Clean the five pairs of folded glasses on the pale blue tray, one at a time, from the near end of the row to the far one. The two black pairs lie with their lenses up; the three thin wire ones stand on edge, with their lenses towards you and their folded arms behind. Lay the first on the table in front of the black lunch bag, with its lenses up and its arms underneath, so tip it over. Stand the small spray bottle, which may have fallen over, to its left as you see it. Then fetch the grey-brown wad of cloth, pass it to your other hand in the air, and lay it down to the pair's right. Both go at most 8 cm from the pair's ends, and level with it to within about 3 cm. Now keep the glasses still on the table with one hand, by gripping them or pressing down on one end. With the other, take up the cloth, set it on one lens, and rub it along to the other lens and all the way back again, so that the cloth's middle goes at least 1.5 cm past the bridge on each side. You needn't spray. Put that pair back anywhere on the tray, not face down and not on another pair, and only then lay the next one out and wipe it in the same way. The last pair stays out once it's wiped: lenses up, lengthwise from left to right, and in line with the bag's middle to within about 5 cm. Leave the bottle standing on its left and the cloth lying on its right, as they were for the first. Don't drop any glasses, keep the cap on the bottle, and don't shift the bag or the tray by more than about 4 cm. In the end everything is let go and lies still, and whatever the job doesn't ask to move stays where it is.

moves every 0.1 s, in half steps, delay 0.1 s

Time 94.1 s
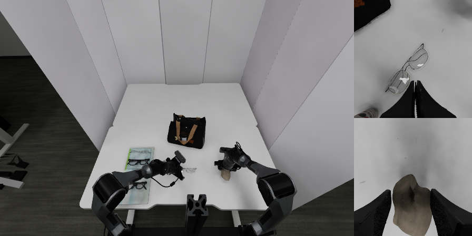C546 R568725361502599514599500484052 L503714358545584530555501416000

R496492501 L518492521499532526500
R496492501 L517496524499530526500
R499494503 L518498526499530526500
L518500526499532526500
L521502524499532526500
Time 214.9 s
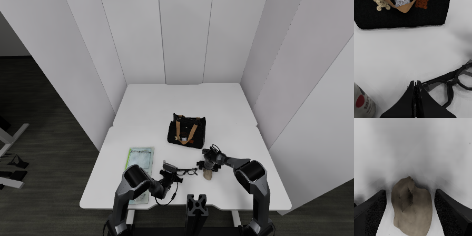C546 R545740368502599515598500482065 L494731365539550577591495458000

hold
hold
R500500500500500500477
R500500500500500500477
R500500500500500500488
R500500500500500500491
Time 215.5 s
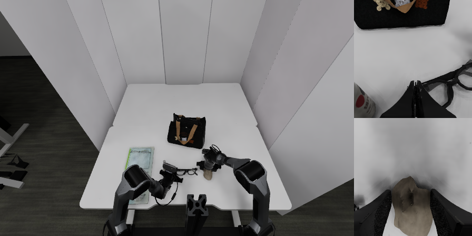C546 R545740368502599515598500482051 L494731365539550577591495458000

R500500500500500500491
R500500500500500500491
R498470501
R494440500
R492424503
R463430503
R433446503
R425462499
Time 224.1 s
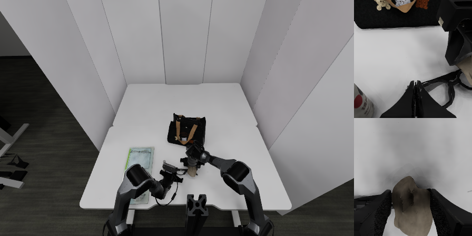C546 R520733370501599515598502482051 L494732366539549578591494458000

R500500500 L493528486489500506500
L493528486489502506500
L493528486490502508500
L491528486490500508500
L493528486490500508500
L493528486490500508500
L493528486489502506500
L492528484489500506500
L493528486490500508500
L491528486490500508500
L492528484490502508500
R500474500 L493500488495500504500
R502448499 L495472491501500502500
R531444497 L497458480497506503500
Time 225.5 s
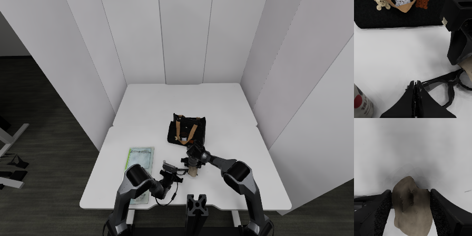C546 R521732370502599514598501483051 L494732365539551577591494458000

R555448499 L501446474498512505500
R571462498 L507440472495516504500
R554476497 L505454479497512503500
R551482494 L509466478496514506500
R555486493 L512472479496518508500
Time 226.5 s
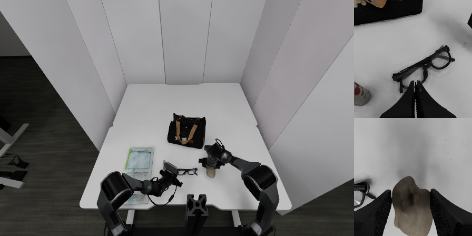C546 R549726364503599513598499483051 L497723355548564560581495441000

R552488496506498504490 L516470492500518506500
R552488496506498504490 L517472494500518506500
R557488494506500504490 L518472496501520508500
R569488492506500504490 L519470495501524508500
R550488497506500504490 L515472499502518506500
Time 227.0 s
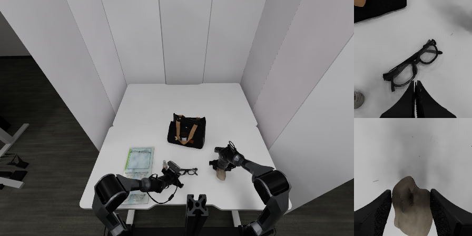C546 R565725360503599512599499483051 L499721352550571549572497431000

R521488505506498504490 L516474498502522510500
R500488511506500504490 L521472499498526513500
R491490512506500504490 L523472500496532518500
R490488512506500504490 L524474502497536522500
R491488512506500504490 L523480505498536524500
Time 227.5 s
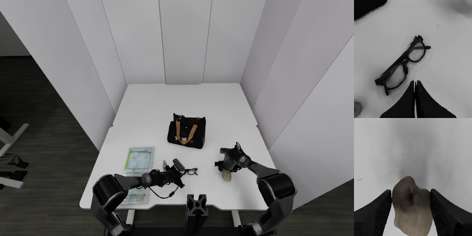C546 R569725359503599512599499484051 L503718351549579536558501419000

R491490512506500504490 L522488509496534525500
R491490512505500502490 L520494514495534527500
R495492508 L519494517496534529500
R496494508 L518496521496534529500
R498496505 L517498524498532529500
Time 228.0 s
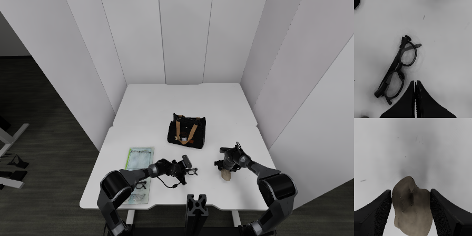C546 R568725360502599514599501484051 L507718353541589521540504408000

R499498503 L517500528498532529500
L515502531498532529500
L516502533498530529500
L515502529499526526500
L513500525499522522500
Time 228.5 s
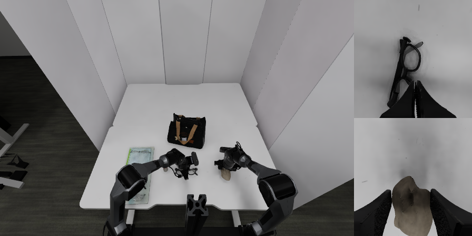C546 R568724361502599514599501484051 L511721360522597509518505402000

L513496519499520515500
L514494514500518513500
L514494514500516511500
L514494514500514511500
L512494515502514510500
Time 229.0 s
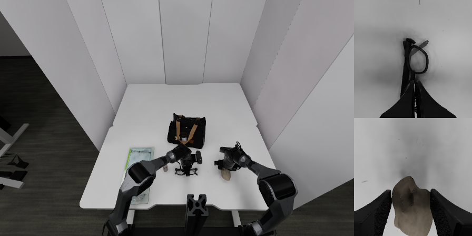C546 R568724361502599514599501484051 L513722363513599505508504400000

L510492511503512508500
L510490505503510503500
L509488501502508499500
L509488501503506497500
L509488501
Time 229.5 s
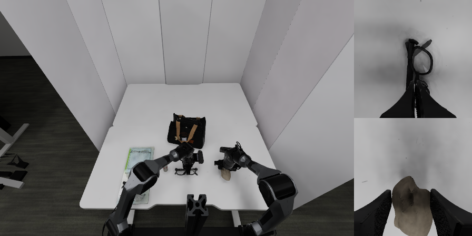C546 R568724361502599514599501484051 L513723365508600504503504400000

L509488501
L509488501
L506488500
L504490501
L503492501
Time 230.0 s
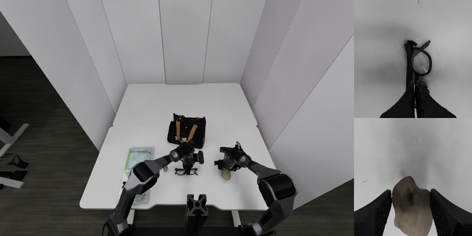C546 R568724361502599515599501484051 L514722365509600504502504400000

L501496502
hold
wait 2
L501500502500500500540
L501500502500500500540
L501500502500500500540
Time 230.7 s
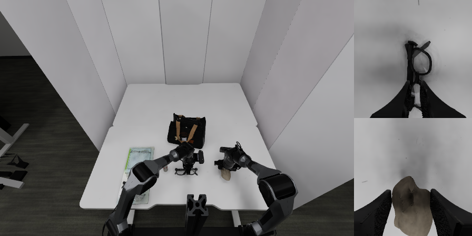C546 R568724361502599515599501484051 L514722365509599505501505400021

L500500500500500500538
L500500500500500500525
L500500500500500500509
hold
hold
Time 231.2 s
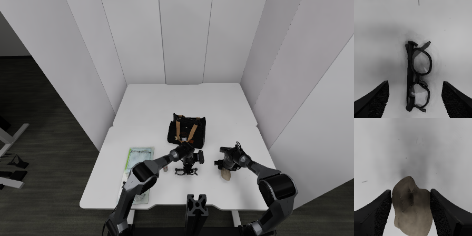C546 R568724361502599515599501484051 L514722365509599505501505400069

hold
L511524500496498506500
L519542500493498509500
L521554494490496512500
L509544490489496510500
L501538491491496510500
L500534494494498506500
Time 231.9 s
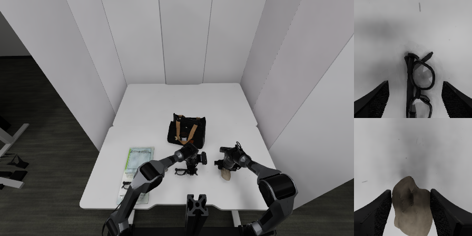C546 R568724361502599515599501484051 L518728366506600502501502400069

L500534494494498506500
L500532494494498506500
L500528494496496506500
L497526492496496506500
L497524492496496506500
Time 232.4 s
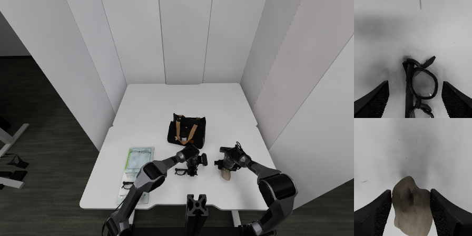C546 R568724361502599515599501484051 L519733366504600500502500400069

L498524494496498506500
L498520494
L495516493
L495512493
L495510493
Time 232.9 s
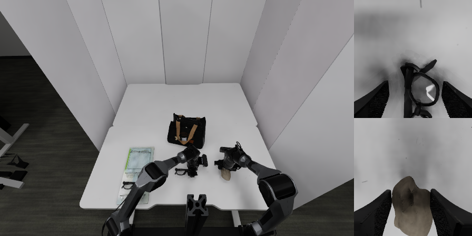C546 R568724361502599515599501484051 L519735366503600499502499400069

L496508495
L495508493
L495508493
L495508493
L496506495
L497504497
hold
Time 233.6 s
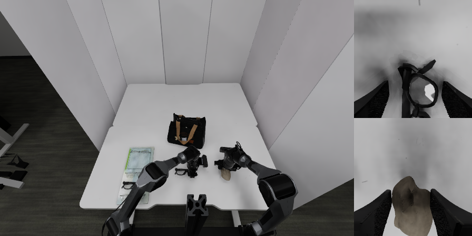C546 R568724361502599515599501484051 L519736365502600498503498400069

hold
hold
L500500500500500500472
L500500500500500500472
L500500500500500500486
L500500500500500500494
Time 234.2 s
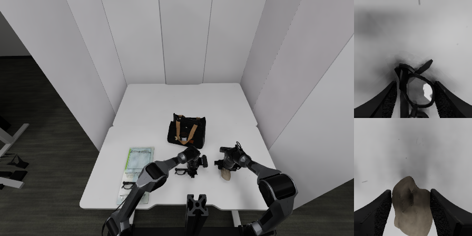C546 R568724361502599515599501484051 L519736365502600498503498400048

L500500500500500500494
L500500500500500500494
L499456492505500492504
L498412484510500486500
L482386468510500486500
L469380460510500488500
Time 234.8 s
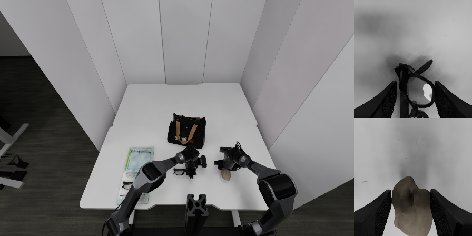C546 R568724361502599515599501484051 L516727361504600500502500400048

L450416456509500490500
L439450456507500491500
L436472459509500488500
L460482478507500489500
L459480487505500492500
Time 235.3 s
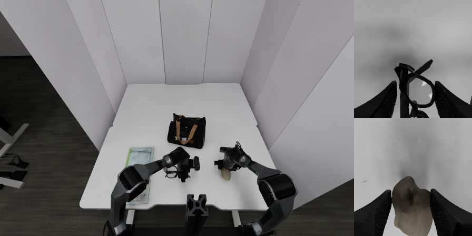C546 R568724361502599515599501484051 L504716351507600503503503400048

L447480487504500494500
L431478480503500497500
L454484489
L452486496501500497500
L441488502
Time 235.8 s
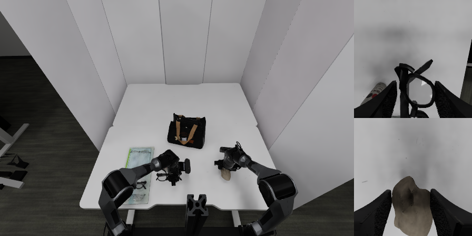C546 R568724361502599515599501484051 L492713346507600503503503400048

L424486502499500498500
L450488503
L452492513
L442496521499502498500
L427496526
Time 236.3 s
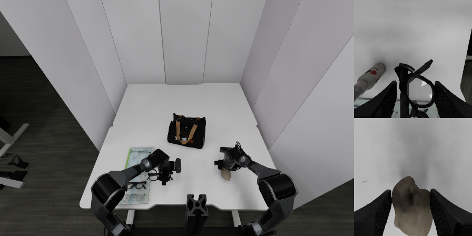C546 R568724361502599515599501484051 L478712348505600502503502400048

L426498537499502498500
L429502545497500499500
L433504550
L458502536
L461504540499502498500
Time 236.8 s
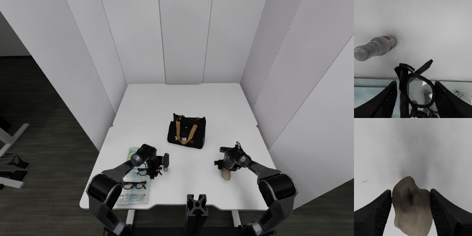C546 R568724361502599515599501484051 L464713355504600501503501400048

L458506549
L448508561497502499500
L462504543
L463504545
L460508553497500499500
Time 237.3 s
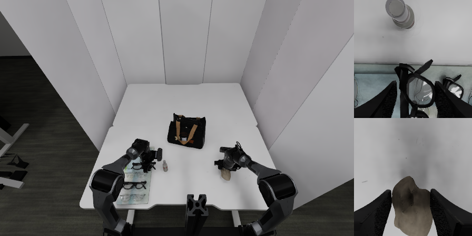C546 R568724361502599515599501484051 L454715365503600500503499400048

L451510564
L464506547
L466518542
L464530543499502498500
L460538548
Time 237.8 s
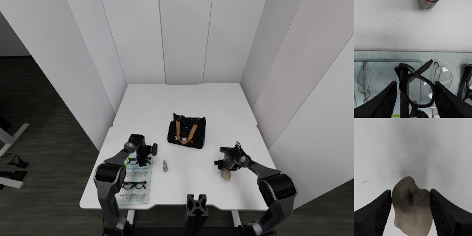C546 R568724361502599515599501484051 L446718374502600498503498400048

L469528539
L482530528
L493532522
L496534518
L496534512503498497500
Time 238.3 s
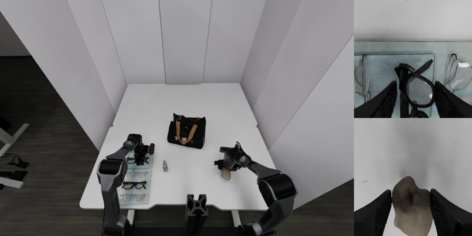C546 R568724361502599515599501484051 L441726379502600496502496400048

L496530508
L496524508
L496520508
L497518510
L496520508
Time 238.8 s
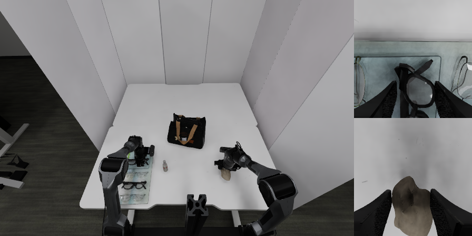C546 R568724361502599515599501484051 L440731379502600496502496400048

L498520507
L498514507
L500506506
L500502506
L500502506
